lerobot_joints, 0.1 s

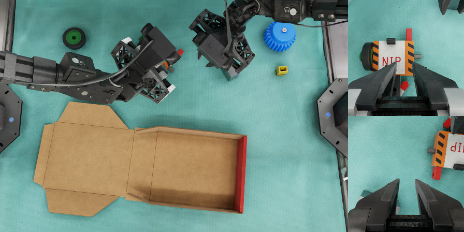R joints -29 9 27 31 43 -101, 133 -81 89, -18 39 -90, 64 74 19, 21. L joints 1 13 28 64 37 -88, 125 32 91, 56 -40 -73, -72 -68 -17, 21. Camera -160 13 786, 22 -2 -98, -1 -100 2
{"right_j1.pos": -29.1, "right_j2.pos": 9.0, "right_j3.pos": 26.6, "right_j4.pos": 31.1, "right_j5.pos": 42.8, "right_j6.pos": -100.9, "right_grip.pos": 31, "left_j1.pos": 1.4, "left_j2.pos": 13.2, "left_j3.pos": 28.3, "left_j4.pos": 64.2, "left_j5.pos": 36.8, "left_j6.pos": -87.6, "left_grip.pos": 32}

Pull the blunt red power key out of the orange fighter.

{"right_j1.pos": -31.9, "right_j2.pos": 14.3, "right_j3.pos": 22.0, "right_j4.pos": 34.5, "right_j5.pos": 43.3, "right_j6.pos": -103.1, "right_grip.pos": 33, "left_j1.pos": 1.3, "left_j2.pos": 13.4, "left_j3.pos": 28.3, "left_j4.pos": 64.4, "left_j5.pos": 36.9, "left_j6.pos": -87.7, "left_grip.pos": 33}
